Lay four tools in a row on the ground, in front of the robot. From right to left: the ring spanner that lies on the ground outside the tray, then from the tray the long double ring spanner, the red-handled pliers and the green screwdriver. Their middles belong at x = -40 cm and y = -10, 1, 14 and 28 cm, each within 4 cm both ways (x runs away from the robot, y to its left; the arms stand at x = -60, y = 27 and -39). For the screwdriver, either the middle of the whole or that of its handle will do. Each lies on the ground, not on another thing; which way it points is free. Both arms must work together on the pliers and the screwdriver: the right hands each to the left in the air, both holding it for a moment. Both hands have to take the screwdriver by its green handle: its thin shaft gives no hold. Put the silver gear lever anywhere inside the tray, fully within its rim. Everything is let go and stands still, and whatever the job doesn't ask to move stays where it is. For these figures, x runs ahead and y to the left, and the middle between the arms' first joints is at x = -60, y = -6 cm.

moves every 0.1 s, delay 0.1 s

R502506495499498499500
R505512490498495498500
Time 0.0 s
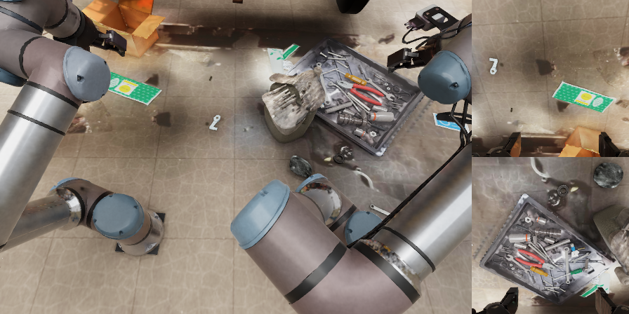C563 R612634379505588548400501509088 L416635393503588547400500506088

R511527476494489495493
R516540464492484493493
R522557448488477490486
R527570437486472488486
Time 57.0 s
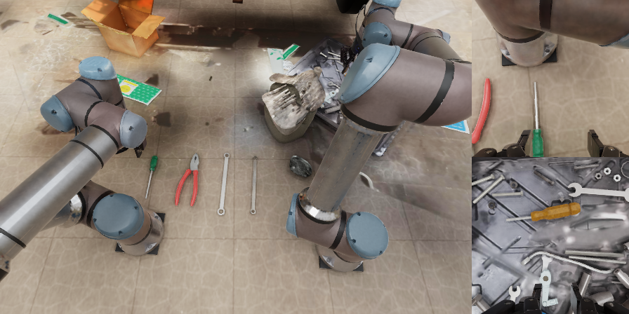C563 R614706444500600500567500425036 L415702352496598479401499517067

hold
hold
hold
hold
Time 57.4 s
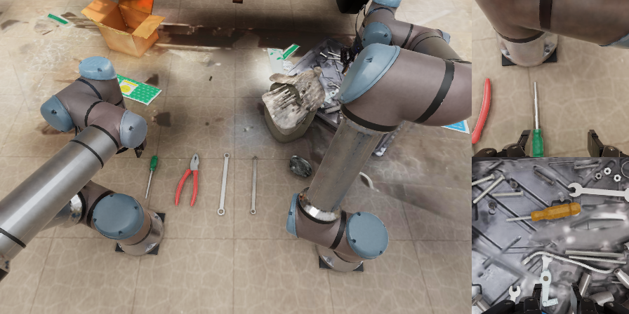C563 R614706444500600500567500425036 L415702352496598479401499517067

hold
hold
hold
hold
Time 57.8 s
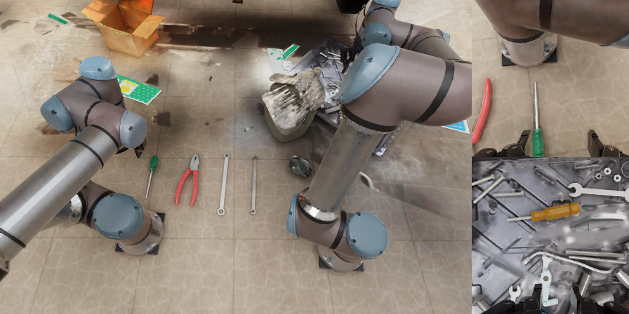C563 R614706444500600500567500425036 L415702352496598479401499517067

done
